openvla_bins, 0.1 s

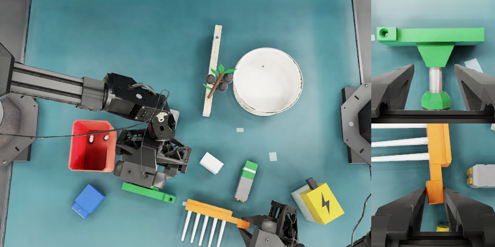R 133 228 724, -58 -13 80, 34 -94 10, 18. L -75 109 734, -14 66 73, -96 -26 6, 46. Camera 791, 0 -20 -98

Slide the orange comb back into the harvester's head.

127 129 130 128 128 128 17 128 128 128 128 128 128 187
